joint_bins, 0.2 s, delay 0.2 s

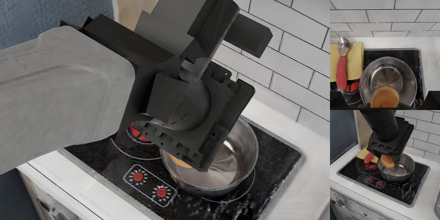R joints 0 93 62 -27 1 0, 368 -5 78, 54 -2 -84, -1 -100 2, 43. Camera 102 -170 596, 46 34 -82, 60 -80 0

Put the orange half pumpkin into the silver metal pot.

127 135 128 134 127 127 129
